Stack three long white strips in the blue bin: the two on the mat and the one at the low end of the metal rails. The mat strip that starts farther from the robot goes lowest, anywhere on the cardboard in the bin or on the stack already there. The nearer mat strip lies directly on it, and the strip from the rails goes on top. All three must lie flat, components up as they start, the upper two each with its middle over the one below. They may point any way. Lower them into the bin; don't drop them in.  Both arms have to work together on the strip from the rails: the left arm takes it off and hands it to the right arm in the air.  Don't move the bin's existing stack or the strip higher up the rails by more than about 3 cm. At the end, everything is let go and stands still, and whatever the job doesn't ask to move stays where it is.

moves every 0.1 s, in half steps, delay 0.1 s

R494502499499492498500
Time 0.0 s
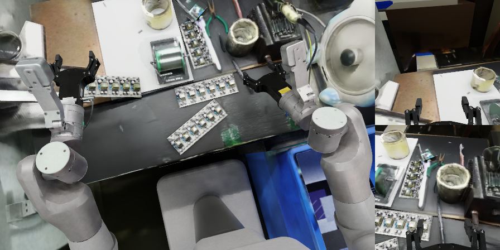C581 R550663312467559574592501540070e608653202 L434635312488528595599502512070e449658183

R488506497498486493500
R482508498497480489500
R476510496495474488500
R476510498495470486500e564456567
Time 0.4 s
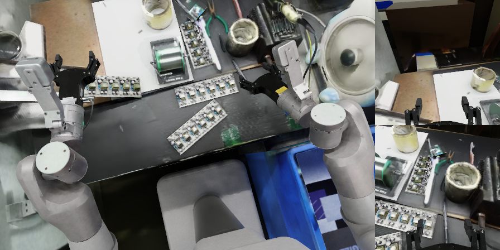C581 R546664311461562568586499551070e613650206 L434635312488528595599502512070e449658183

R477510501496468485500e568446576
R481508504498466481500
R477506503498466483500
R476506505496468483500
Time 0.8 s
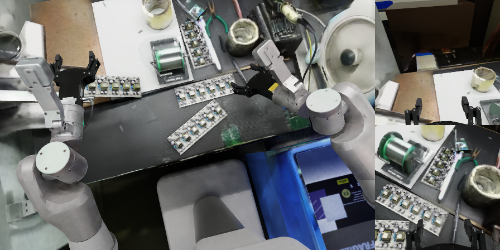C581 R539668309451570552568494573070e624639222 L434635312488528595599502512070e449658183

R476506506496468483500
R476506506497468485500e520434577
R476504506497468485500e513434575
R478504507498468483500
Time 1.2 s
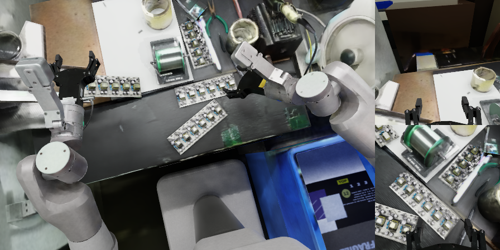C581 R533671307448578535547492588070e627629236 L434635312488528595599502512070e449658183

R471502507499468485500
R469504507497468485500
R468506506497468485500
R464504506497468487500
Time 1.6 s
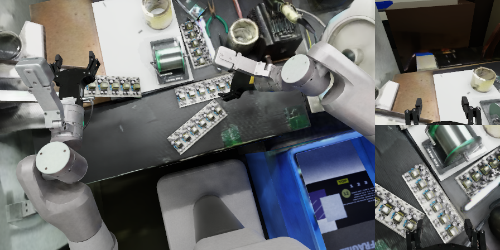C581 R527673306450584520524491597070e623620249 L434635312488528595599502512070e449658183

R464506504497468487500
R464506504497468487500
R463508501497466487500
R462508503497470487500
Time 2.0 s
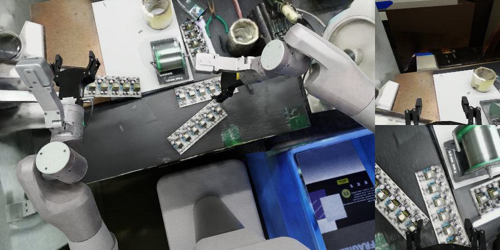C581 R520676305456589505499494600070e614614258 L434635312488528595599502512070e449658183

R468506503497476489500
R473504502498480491500
R485500504499488496500
R487500503499490496500
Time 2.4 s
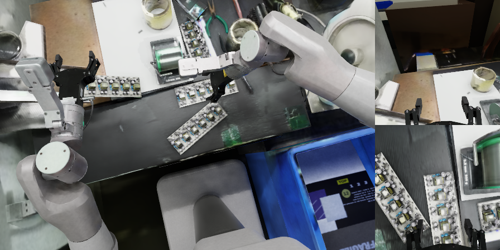C581 R515678305461592496484497599070e606610264 L434635312488528595599502512070e449658183

R489504502499490496500
R486504499499488496500
R488506499499488496500e476478515
R485504501499488496500e473476516
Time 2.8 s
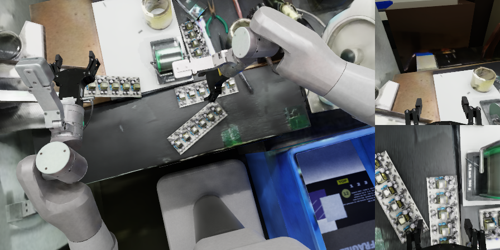C581 R513679304464593493477499597070e602608266 L434635312488528595599502512070e449658183

R488502505501490494500
R491500502
hold
hold
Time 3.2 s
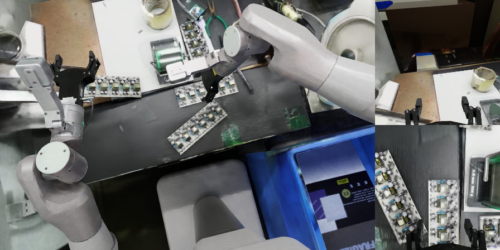C581 R511679305467594491472500596070e598605268 L434635312488528595599502512070e449658183

hold
R507514504500502500500
R513530507
R512526503
R510524500498502500500
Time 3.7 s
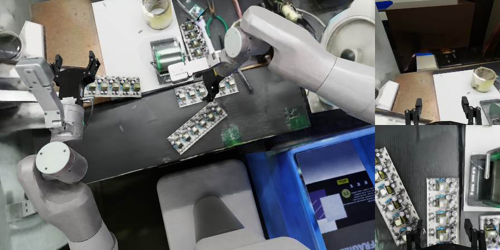C581 R512682305467594491472499596070e598607268 L434635312488528595599502512070e449658183

R507526504
R508528502
R502518499
R499514498500502500500
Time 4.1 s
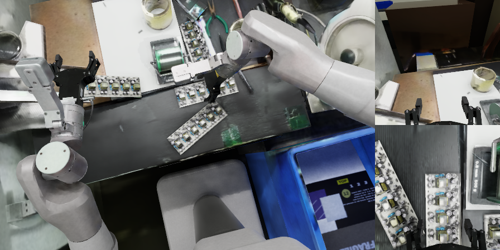C581 R514687306467594491473500596070e598608267 L434635312488528595599502512070e449658183

R496514499e495496503
R499516498e495496503
R500512502
R496512501
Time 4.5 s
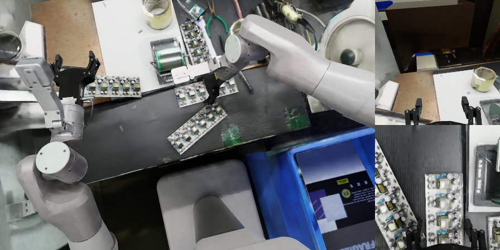C581 R513689306467594491474500597070e597608268 L434635312488528595599502512070e449658183

R496514499
R499510498498500500460
R500504498498500500460
R500502498500500500460
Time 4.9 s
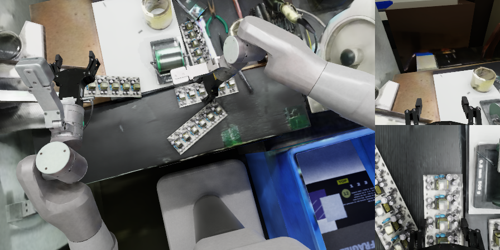C581 R513691306467594491474500597052e596609268 L434635312488528595599502512070e449658183

R500500498500500500460
R500500498500500500460
R500500500500500500460
hold
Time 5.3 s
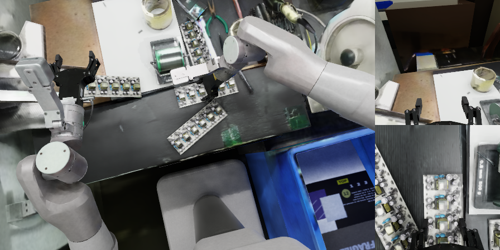C581 R513691306467594491474500597052e597608268 L434635312488528595599502512070e449658183

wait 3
R502478499
R503454497
R513428489499506504490
R523414481499508506490
R543442469497510505490
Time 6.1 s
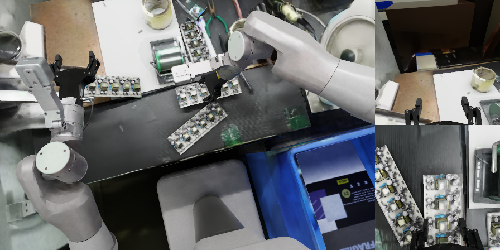C581 R515682303466593490476501597052e602606267 L434635312488528595599502512070e449658183

R551470461497514505490
R554488457495514503490
R552496455495514505490
R555500454495514505490
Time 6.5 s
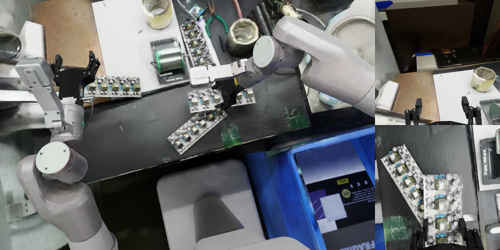C581 R524675295462592491485503599052e616604261 L434635312488528595599502512070e449658183

R557504452493514504490
R555504454493514504490
R557506452495516505490
R555506452495516503490
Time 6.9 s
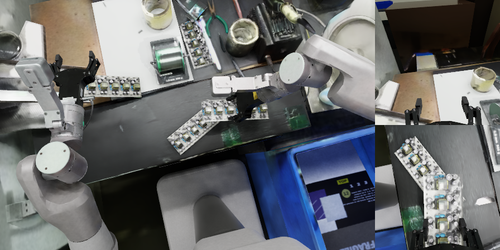C581 R534675286457590492495507600052e629604252 L434635312488528595599502512070e449658183

R557506450493514502490
R559506453493514504490
R556506456495514503490
R560508457495514503490
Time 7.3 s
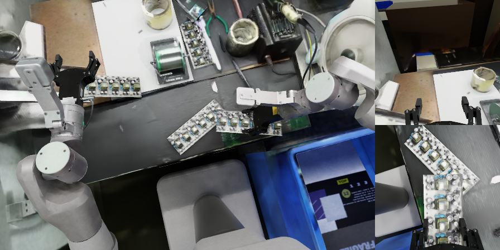C581 R546676275453588493507512599052e641600239 L434635312488528595599502512070e449658183

R560506455495514503490
R563508460496516501490
R563508462495516503490
R567510463496516501490
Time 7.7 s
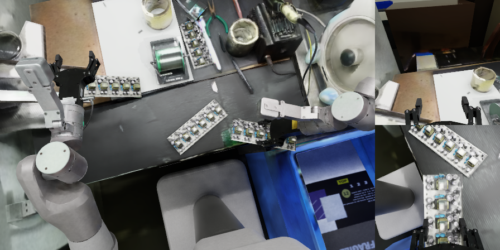C581 R556677268450587495516515598052e648593228 L434635312488528595599502512070e449658183

R568512465496514499490
R566510465496514501490
R568512465496516501490
R568512467496514499490
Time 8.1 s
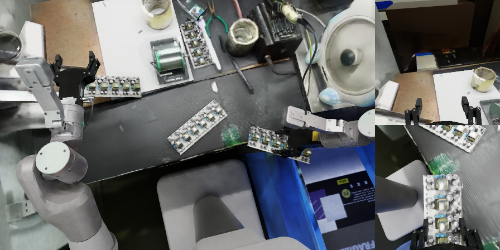C581 R568679261448586498525517595052e652582217 L434635312488528595599502512070e449658183

R566510467496514501490
R568510467496516501490
R567512469496516499490
R567512469496516499490
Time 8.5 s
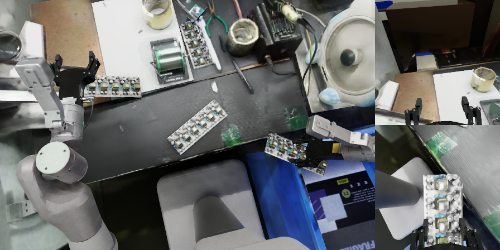C581 R581681255447585501534520592052e652571209 L434635312488528595599502512070e449658183

R568514467496516499490
R567514469496516499490
R565518471498516500490e489464493
R567520469498518500490e490468498
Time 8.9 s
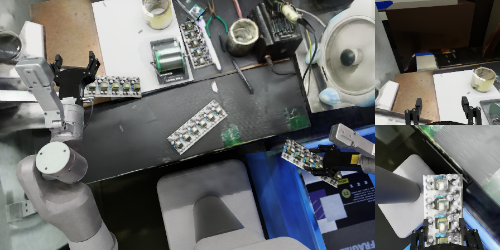C581 R593683249447584506544522587052e651564204 L434635312488528595599502512070e449658183

R567524463495516497490
R564524464497518497490
R563524468499518498490
R563526468497516497490
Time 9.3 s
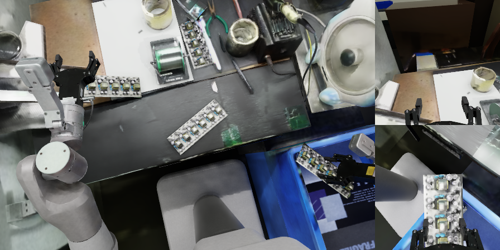C581 R607688241449585511555523580052e649560203 L434635312488528595599502512070e449658183

R561528470499518498490
R559530469499518496490
R556530466497516497490
R550538471499518498490
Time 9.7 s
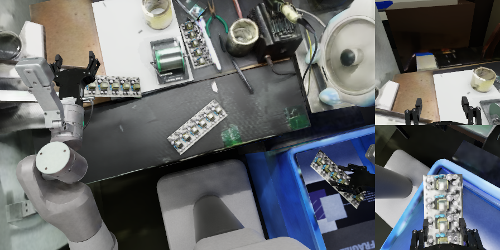C581 R618693236452586516564522573052e650560204 L434635312488528595599502512070e449658183

R550548473499518496490
R542548473497516495490
R529558482498516493490e508542535
R520568486498516493490e509554539
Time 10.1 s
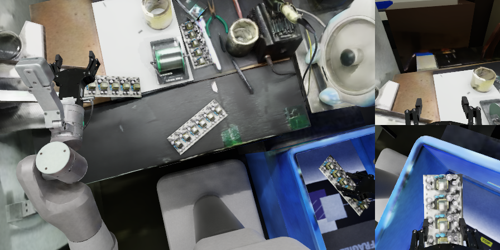C581 R628702232458588522574520564052e651566207 L434635312488528595599502512070e449658183

R513568482497512495490
R510568484497512495490
R506572491499514494490
R504570493499512496490
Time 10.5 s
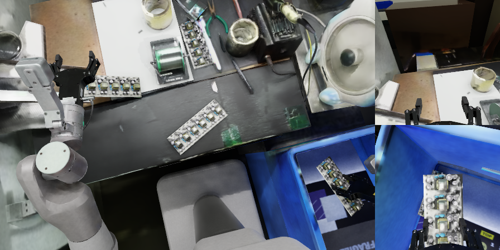C581 R631716230465590526582516555052e652577214 L434635312488528595599502512070e449658183

R502570490497512495490
R506572493498514493490
R500570492499512496490
R502570492499510494490
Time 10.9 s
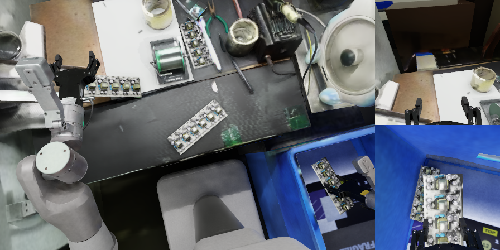C581 R633730229472592528588513546052e651590219 L434635312488528595599502512070e449658183

R502574492499512494490
R499570494499512494490
R499572494499512494490
R500572498499512494490
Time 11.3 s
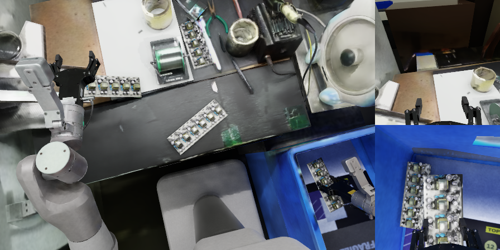C581 R635744229480593531592508537052e648604222 L434635312488528595599502512070e449658183

R498566500501512494490
R496540499501506496490
R495534497500504498490e491530487
R502534500501506496490e489532485
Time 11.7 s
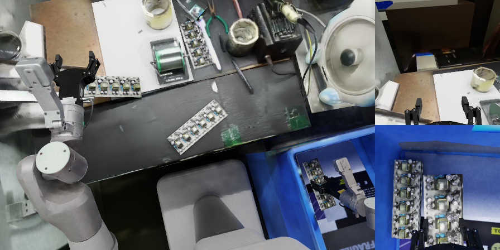C581 R635755229485593532595504531052e644615222 L434635312488528595599502512070e449658183

R501534494499508496490
R501528494499506498490
R500522502
R500518500500502498490
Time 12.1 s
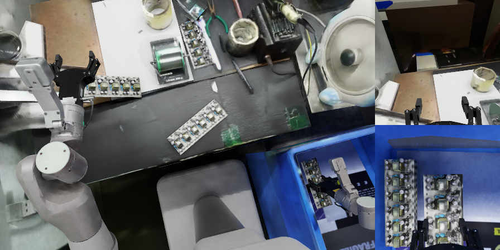C581 R635761229489594533596502527052e642621220 L434635312488528595599502512070e449658183

R500516500
R498514500500504498490
R500514502
R500514500500504498490
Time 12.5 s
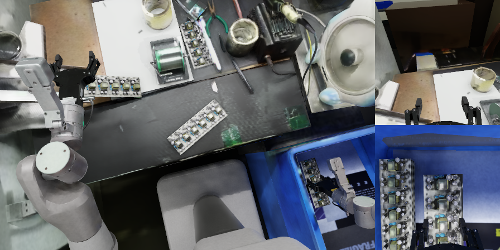C581 R635764229491594533597501525052e640623220 L434635312488528595599502512070e449658183

R500510500
R498504500
hold
hold
